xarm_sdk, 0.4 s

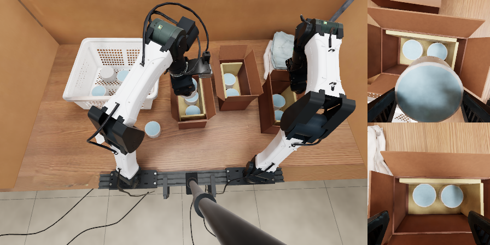R 337 -420 209, -8 -42 -90, -100 9 4, 90. L 308 17 252, 6 -23 -97, -99 -14 -2, 72. Camera -27 33 790, 34 -1 -94, -3 -100 0
right.set_servo_cartesian([336.7, -419.8, 209.3, 177.4, -25.2, -94.1])
right.set_gripper_position(842)
left.set_servo_cartesian([307.9, 16.7, 252.1, -178.7, -13.6, -82.0])
left.set_gripper_position(667)

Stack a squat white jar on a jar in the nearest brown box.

right.set_servo_cartesian([336.6, -420.1, 209.4, 177.5, -25.2, -94.2])
right.set_gripper_position(850)
left.set_servo_cartesian([293.3, -0.4, 244.1, -179.4, -13.6, -87.4])
left.set_gripper_position(287)
